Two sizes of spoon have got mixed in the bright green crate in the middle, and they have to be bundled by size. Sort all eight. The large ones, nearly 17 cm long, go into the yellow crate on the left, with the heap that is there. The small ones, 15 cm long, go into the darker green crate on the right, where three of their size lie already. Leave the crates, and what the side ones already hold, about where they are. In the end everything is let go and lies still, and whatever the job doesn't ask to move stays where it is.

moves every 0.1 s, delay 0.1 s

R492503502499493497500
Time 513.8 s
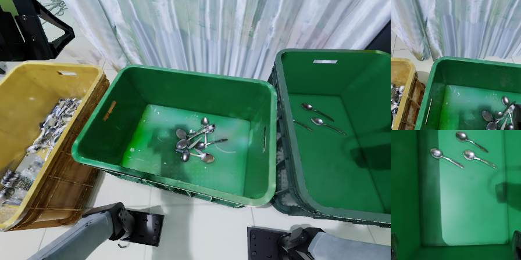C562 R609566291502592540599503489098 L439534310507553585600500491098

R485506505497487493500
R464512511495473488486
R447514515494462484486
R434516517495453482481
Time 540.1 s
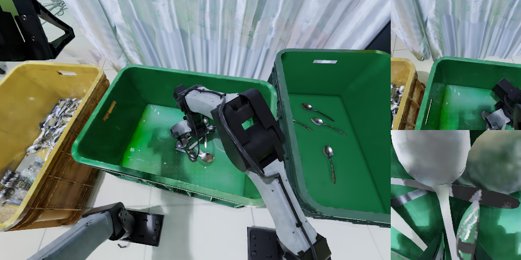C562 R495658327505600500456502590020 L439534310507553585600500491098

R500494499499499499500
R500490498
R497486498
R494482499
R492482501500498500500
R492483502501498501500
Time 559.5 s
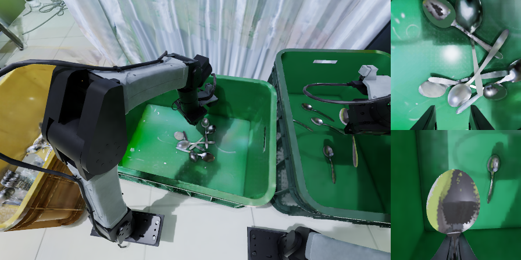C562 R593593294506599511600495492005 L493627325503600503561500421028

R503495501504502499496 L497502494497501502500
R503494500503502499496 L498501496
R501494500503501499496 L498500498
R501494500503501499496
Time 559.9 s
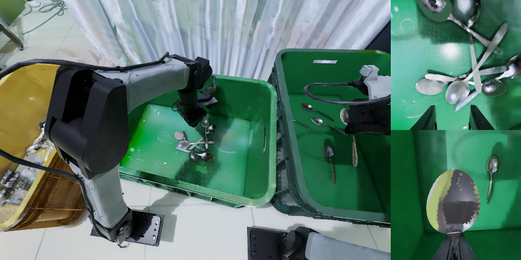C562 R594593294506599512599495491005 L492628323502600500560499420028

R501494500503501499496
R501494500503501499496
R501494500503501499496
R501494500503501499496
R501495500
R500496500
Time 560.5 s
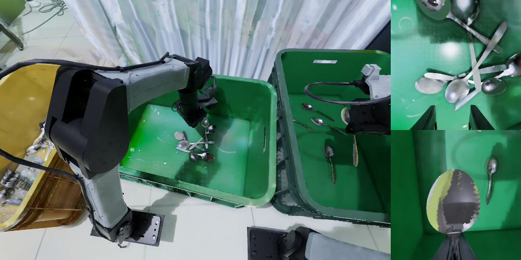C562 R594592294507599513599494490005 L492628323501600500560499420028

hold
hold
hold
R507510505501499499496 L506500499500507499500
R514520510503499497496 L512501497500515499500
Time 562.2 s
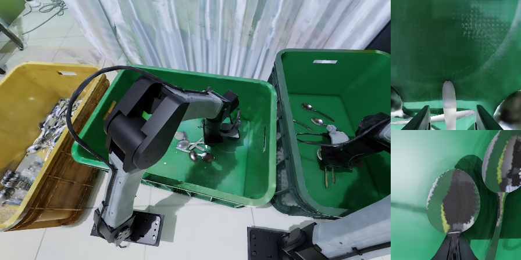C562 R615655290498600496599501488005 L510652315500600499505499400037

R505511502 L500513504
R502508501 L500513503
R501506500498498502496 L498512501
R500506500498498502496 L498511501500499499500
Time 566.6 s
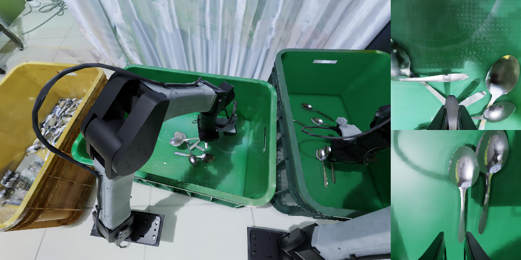C562 R613637291499600497599500489019 L504637315501600500510500401010

R445417504503495499500 L451411489506479494490
R440424504504496500506 L447418486505476494490
R437426506505496500500 L446420486506474494490
R431434512507499501505 L442422488507470493490
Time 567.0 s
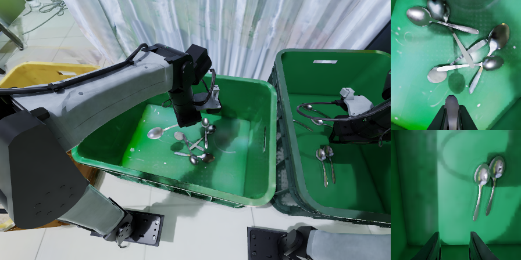C562 R598609297505600508600495497027 L489608315507599511531508405010

R425440517508501503500 L440422490508466492490
R418457520507505506500 L434426493509460491490
R414469522506507509500 L430431493509455491490
R410488522502509510500 L424442493509450490490
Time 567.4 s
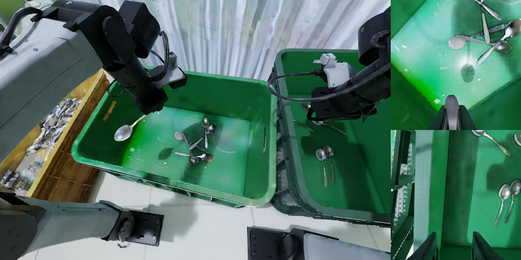C562 R573591305503598519600497502030 L468586313508597523564513424010

R410502524499509510500 L422450494509446490490
R412523525494508508500 L420460495509444490490
R415536525492506506500 L421466497510443490490
R422548526491504503500 L421475496509442490490
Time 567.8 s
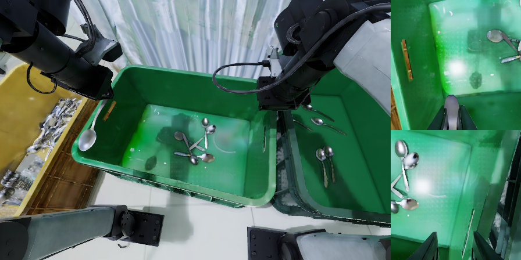C562 R542593312494598516600505502030 L441572312499595532595511472010

R427554526491502501500 L421482496509442490490
R433563525492501499500 L418490497508442490490
R437570524492500498500 L415496500508443490490
R447573520495499498500 L413502500507444491490
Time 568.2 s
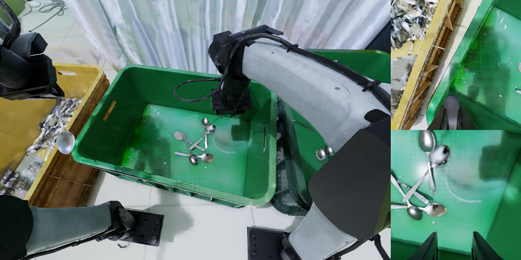C562 R519612318495600503600505502030 L413569310486594532594503533010

R455573519497499498500 L411505500508446491490
R471560512499499499500 L411512501507449492490
R481548509500500499500 L411517501507452493490
R491532504500500500500 L419525502504459493490
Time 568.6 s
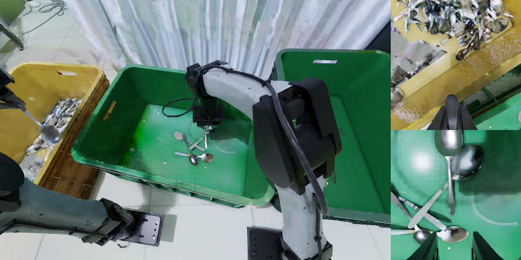C562 R507635322498600495600503503030 L384575308480596522561495579010

R496526498499500499500 L426529501503465493490
R499520494497499498500 L444526502502474495490
R499516493497499498500 L460521501501481496490
R499513493497499498500 L476511502502488498490
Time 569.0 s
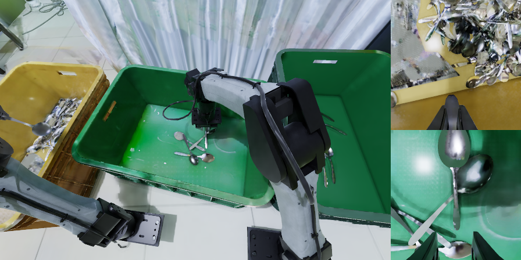C562 R506640323497600496600503503030 L360587308482597514530492595010

R499511493498499498500 L481504503502491500490
R500510493497499498500 L490499502502494501490
R500510493497499498500 L493496501502496501490
R499509493497499498500 L497495500502497501490
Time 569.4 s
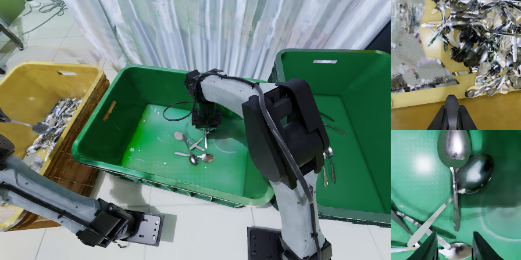C562 R506641323497600496600504503030 L355591309483598512524492597010

R499509493498499498500 L497495501502497501490
R499509494498499498500 L497495501502497501490
R500509493498499498500 L497495501502497501490
R500509493497499498500 L496495501503498501490
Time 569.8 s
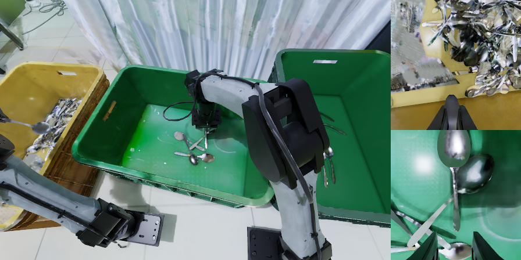C562 R506641323497600496600504503030 L355591309483598512523492597010

R500509493497499497500 L496496501503498501490
R499508494497499498500 L496496501502498502490
R499508494498499498500 L497496502502498502490
R499508495498499498500 L498496502
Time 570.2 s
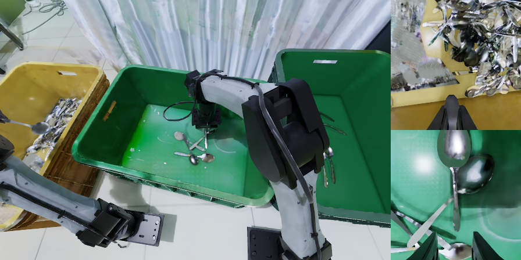C562 R506641323497600496600504503030 L355590308483598512523492597010

R499508495498499498500 L498496502
R499508494498499498500 L498496502
R499508494498499498500 L499496502
R499508494498499498500 L499496502
R500508494498499498500 L499496502
R500508494498499498500 L499496502
R500508494497499498500 L499496502
R499507494498499498500 L499496502
R499507494498499498500 L499496502
R499507495 L499496502
R499507495498499498500 L498496502
R500507495498499498500 L499496501
R499507495498499498500 L499496501
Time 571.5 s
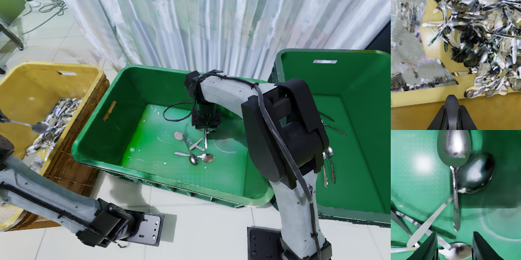C562 R506642323497600496600503503030 L355591308483598512521491597010

R499507496 L499496500
R499507496 L499496500
R497508489500499499500 L492506501502500503490
R494509483502498500500 L484516501503501505490
R495521479502498500500 L479540492502500505490
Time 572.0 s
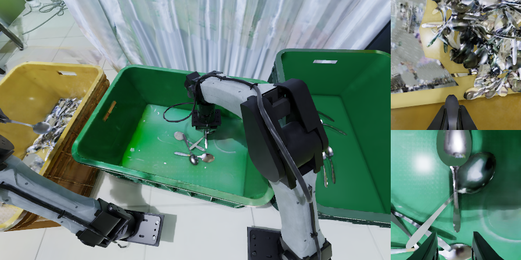C562 R506644321497600495600503503030 L354593308484598512521491597010

R493524485504498501500 L473554485502500505490
R493522497505499502500 L474566477500500504490
R495521503505499502500 L472570476500501503490
R496518504504499501500 L475574476499501501490
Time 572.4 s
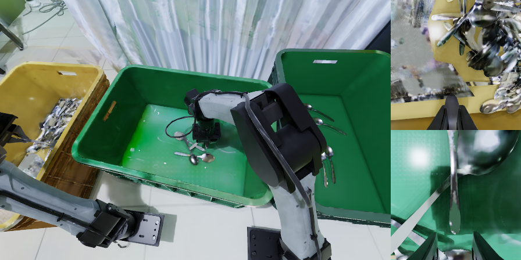C562 R506653314498600493600502504030 L352616301489599508517494598010

R499521499 L477581475498501499490
R501521497 L483584475496501495490
R501520495498499498500 L489580474496501494490
R501517496 L492559480497501495490
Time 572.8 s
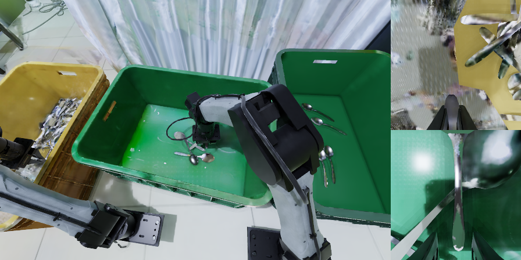C562 R505657315497600496600504504030 L347641291494600504514497599010

R500515497 L494542486498501497490
R500515497 L495526492
R501517496 L497519494499502498490
R501512496 L499513495499502498490
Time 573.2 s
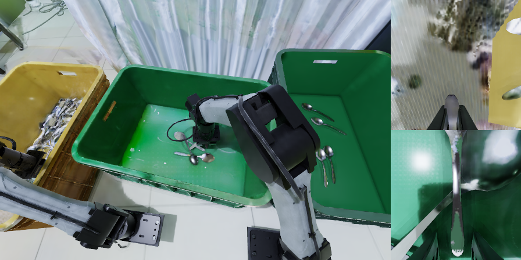C562 R506658315497600495600503504030 L346654287497600502513498599010

R501506496 L501511495499502498490
R501506496499499498470 L500507497499502498515
R501507496499499498470 L500505498499502499515
R501507496498499498488 L500505498499502499513
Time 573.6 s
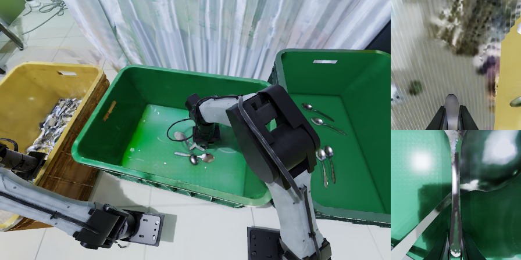C562 R506658315497600496600503504011 L346655286498600502513499599017

R501507495498499498493 L500505498
R501507495498499498493 L500505497
R501507496499499498493 L500505497
R503497492497499497493 L505492495498502496500
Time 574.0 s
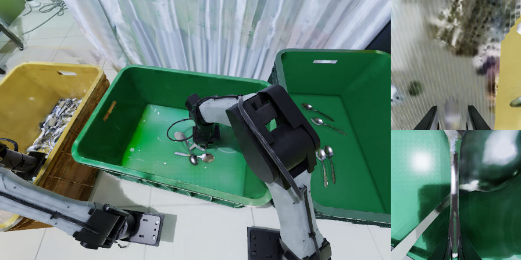C562 R506658315497600496600503504008 L346656286498600502513499599024

R506487488495499496493 L511479493497502494500
R511460485495499496493 L517446494498503496500
R516434483496498496493 L521416496499505499500
R521408487501498500493 L525388502502508505505
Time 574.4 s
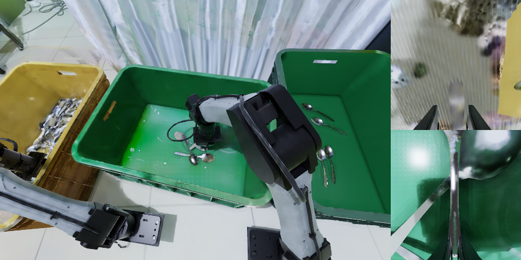C562 R507655312499600492600501504008 L349651285503600500514500599024

R524395492506498502493 L531378506504511509505
R532397492508498503493 L545387510505515510507
R539404489508499503493 L556399511504518509505
R549414486508497501493 L573419512502524507505
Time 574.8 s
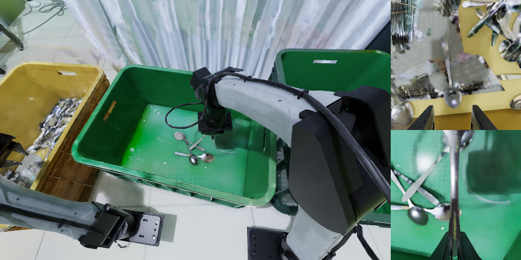C562 R513625311494600501600506505008 L356613288488599507524496597032

R555418485509496501493 L584432515502528506500
R567430483509495499493 L596450517500535504500
R575441481509494497493 L600462519500539504500
R583458478507495494493 L603476520500544504500
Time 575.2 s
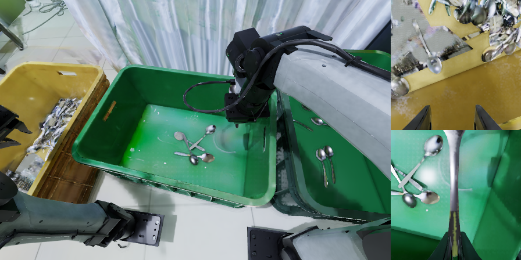C562 R532600308492599512600508504008 L382591295482597517553495585035

R586472476504495492493 L603485521500547503500
R589487474500497491493 L603494521499550503500
R589494474499499491493 L602500521498552503500
R584500475497501492493 L602507522498553503500
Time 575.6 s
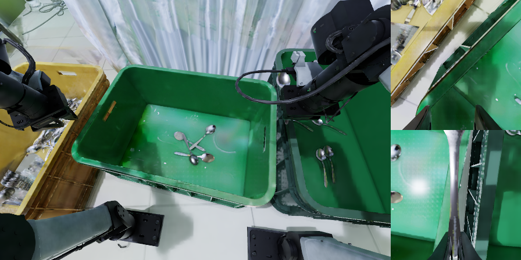C562 R561590303498598519600503499008 L417586303490596525589497546035

R578502476497502493493 L600511524499552503500
R560503481497501494493 L598518525499549503500
R546504485497500496493 L597525529498546503500
R530505490497499497493 L594538530496541503500
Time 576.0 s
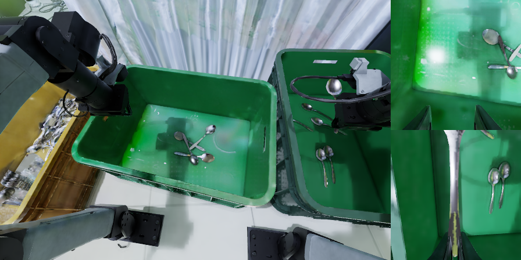C562 R587590296505598517599497488008 L452590310503597522599499489035

R521505494497499498493 L592543531496537503500
R513503497 L587549532497531503500
R507501500 L584555531497527503500
R504499501 L575564529497522502500
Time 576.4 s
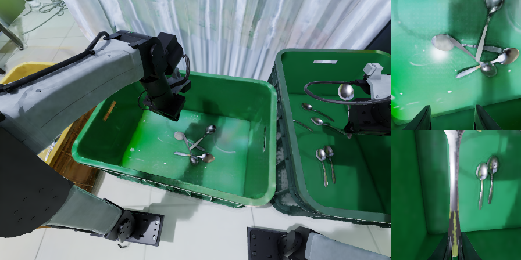C562 R593592294507599514599495488009 L481608317505599508587499450035

R503499501 L568571527498518502500
R503499501 L548563519499512501500
R503499501 L532553514501508500500
R503499501 L515534507501505500500
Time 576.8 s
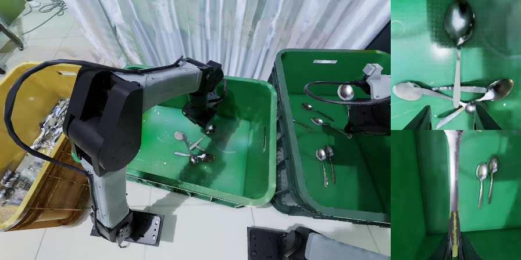C562 R593592294507599514599495488009 L500633322502600500577499436035

R503499501 L506523504501503500500
R503499501 L502514501
R503499501 L500509499
R502498501 L500506498
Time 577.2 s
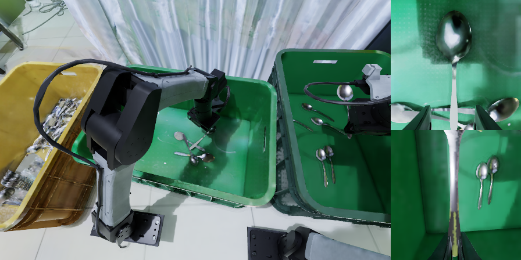C562 R593592294506599514599495489009 L503639324502600501575499434035

R502498501 L499505498
R501498502 L498505498
R501498502 L498505497
R501498502 L498505497
R501498502 L498505497
R501498502 L498505497
R501498501 L499505497
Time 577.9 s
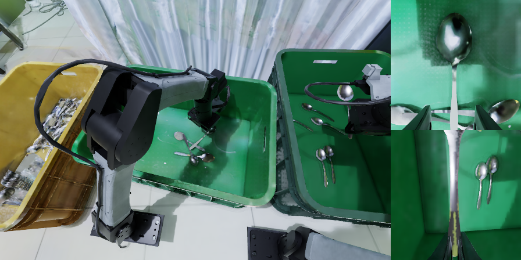C562 R594592294507599514599495490009 L503639324503600501575499434035

L499505497
L499504498
L499504498
L499504498
L499504498
L499504498
L499503498
L499502499
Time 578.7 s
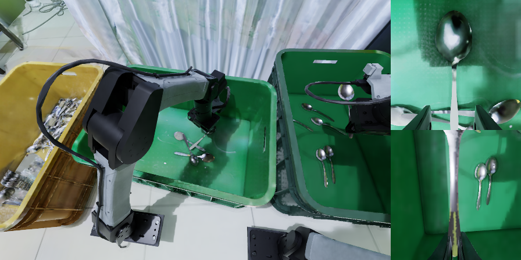C562 R594592294507599514599494489009 L503640324502600500575499434035

hold
hold
R505509503502499499493 L497505498501501499500
R509519507503499498493 L495509497503501498500
R516547505502498498493 L493519495503501498500
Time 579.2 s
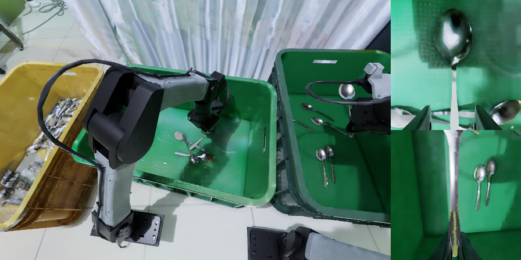C562 R595592295508599515599494489009 L502642323502600500574499433035

R519569501500497498493 L496522498504501498500
R521585496498497499493 L501519504505500497500
R522589496497497499493 L502518506504500497500
R522592495496498500493 L502517505503500498500
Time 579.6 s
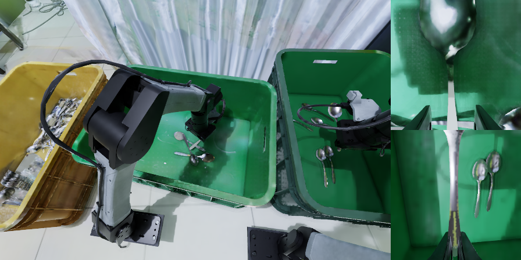C562 R600614292507599511599494489009 L500650319501600499574499432035

R520592492496498501493 L500516503
R515584488495498503493 L500512502501500500500
R510575485495499504493 L500509503
R506556488496499504493 L501508503
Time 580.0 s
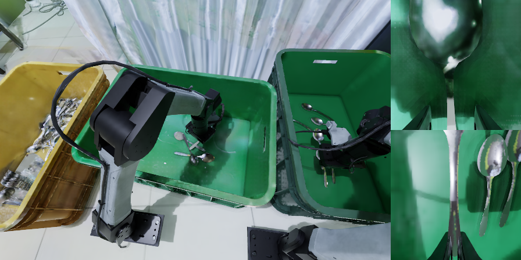C562 R605643287502600501599498489009 L499656319502600500573499432035

R501543489496499503493 L500508503
R497528490497499503493 L499509502
R493522488496499504493 L498512500500499501500
R491515488496499504493 L498506500
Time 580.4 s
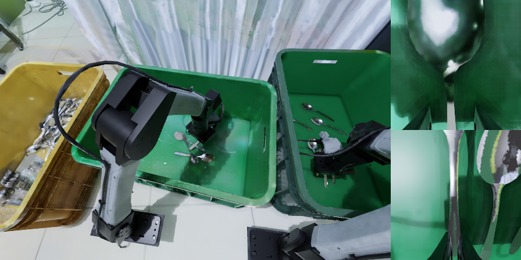C562 R608655285501600498599499489009 L500656319502600500573499432035

R490511488496499504493 L498501500
R489508489497499503516 L498501500500499500464
R489507489497499503516 L499501500500499500464
R489507489496499504513 L499501500499499500485
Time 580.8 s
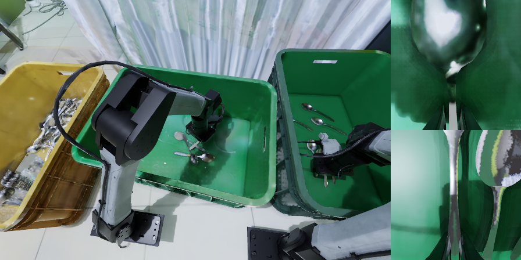C562 R608657285501600498599499489017 L499656319501600501573500432010

R489506489496499504500 L499501500499499500494
R489506489496499504500 L499501500499499500494
R489506489496500504500 L499501500499499500494
R485496484494500506500 L496491496498499502494
R480486479492500508500 L492481491496499503494
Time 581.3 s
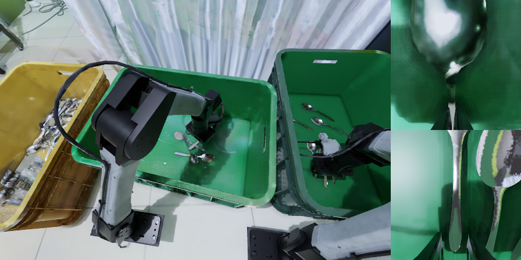C562 R608657285501600498599499489023 L499656319501600501573500432006

R475459476491500508500 L485454488496497503494
R473433478492500507500 L479427486497495502494
R472413485497500503500 L469404489502490499494
R468408487499501502500 L462395491506486496494
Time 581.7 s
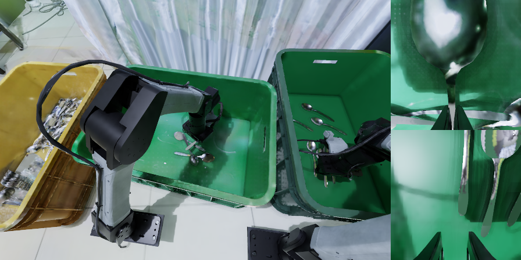C562 R606644282499600496599501489023 L496646316499600497574499433006

R459412487500500501500 L450402486507481496494
R455416488500500501500 L442413478505479496494
R447423492502499501500 L434425473504474497494
R443427496504498501500 L431430472505471497494
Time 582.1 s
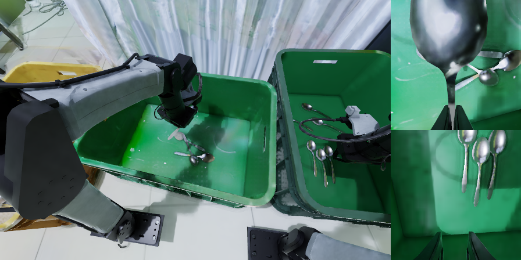C562 R599613285506600507599494491023 L481616315505600508585500448006

R430440502505494503500 L425439472505464497494
R422451507505491504500 L422447472505460496494
R413469509503488506500 L417459473505453497494
R409481510501487507500 L415468474505450497494
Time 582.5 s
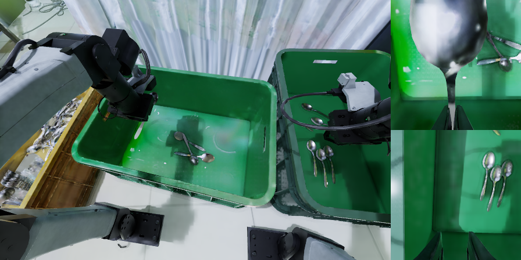C562 R578591291506598520600493503023 L456597310503598518599500484006

R407494510499488508500 L414478474505446497494
R408501513497489508500 L413484474505444497494
R409513515495491507500 L412489474505443497494
R410520517494492506500 L412492474505444497494
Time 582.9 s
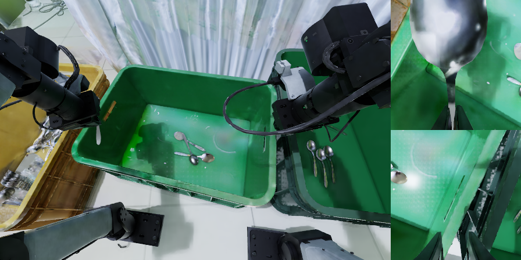C562 R547587297495598522597499525023 L425591302494598521591497542006

R412529517493494504500 L412492476505446498494
R413535518493495503500 L411491479505449498494
R419547516492497500500 L415490483505455500494
R425556514491497498500 L418489484505460501494
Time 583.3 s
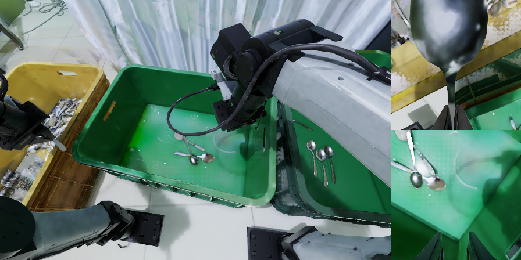C562 R518597302492599512593503537023 L396592292487598514552495586006

R432565512490498497500 L435489488505470502494
R437571512491499496500 L448489491505478502494
R448573508493499497500 L467490495504486502494
R456573506495499497500 L475489498504490503494
